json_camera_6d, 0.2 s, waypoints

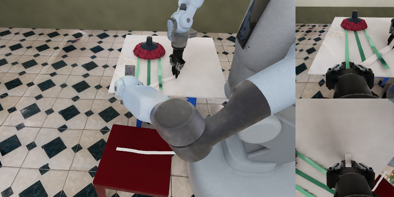R 147 -121 1093, 0 72 69, 51 59 -62, 20. L -62 -61 1039, 3 -8 100, 100 3 -3, 15. Camera 692, 0 -72 -70
{"right": {"position": [0.147, -0.121, 1.093], "rotation": [0.858, -0.358, 0.368, 0.513, 0.593, -0.620], "gripper": 0.020}, "left": {"position": [-0.062, -0.061, 1.039], "rotation": [0.029, -0.996, -0.081, 0.999, 0.032, -0.027], "gripper": 0.015}}

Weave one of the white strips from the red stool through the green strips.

{"right": {"position": [0.147, -0.121, 1.094], "rotation": [0.857, -0.351, 0.376, 0.515, 0.596, -0.616], "gripper": 0.009}, "left": {"position": [-0.061, -0.065, 1.037], "rotation": [0.019, -0.997, -0.070, 1.000, 0.020, -0.023], "gripper": 0.000}}
